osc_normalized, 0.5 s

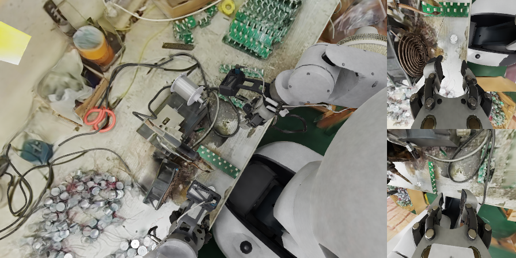R 230 -56 100, 20 36 -91, 13 -93 -34, 40. L 182 211 91, 6 -45 -89, -99 -14 0, 39. Camera 232 165 812, 13 -16 -98, -78 -63 0

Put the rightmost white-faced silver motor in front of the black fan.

[0.000, 0.000, 0.000, 0.000, 0.000, 0.000, 0.33, -0.008, 0.015, 0.017, -0.005, 0.001, 0.003, 0.35]
